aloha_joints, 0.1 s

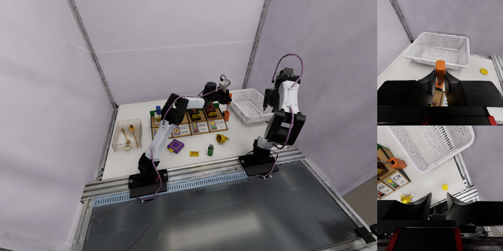R joints -34 56 67 -67 -3 -5, 179 -416 228, 50 -26 -82, -46 -89 0, 44. L joints -51 136 109 22 24 0, 380 -264 192, 26 -96 -8, -96 -27 3, 20. Camera -432 176 756, 72 -14 -68, -19 -98 0
[-0.886, 2.373, 1.907, 0.383, 0.424, 0.006, 0.22, -0.585, 0.982, 1.176, -1.166, -0.058, -0.082, 0.49]

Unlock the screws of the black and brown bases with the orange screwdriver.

[-0.886, 2.380, 1.912, 0.425, 0.432, 0.018, 0.00, -0.585, 0.982, 1.176, -1.166, -0.058, -0.082, 0.50]
